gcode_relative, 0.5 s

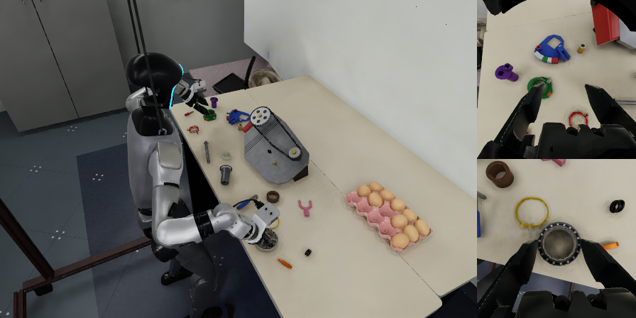R 220 -309 38, 58 19 -79, 29 -96 -2, 62. L 251 333 83, 69 -18 -70, -24 -97 1, 66. Camera -68 -805 863, 28 68 -67, 93 -38 0

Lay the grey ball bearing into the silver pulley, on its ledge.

T1 G91 G1 X-0.7 Y-0.7 Z-3.3 A1.5 B-4.7 C-0.1 S22.0
T2 G91 G1 X0.0 Y0.0 Z0.0 A0.0 B0.0 C0.0 S66.0
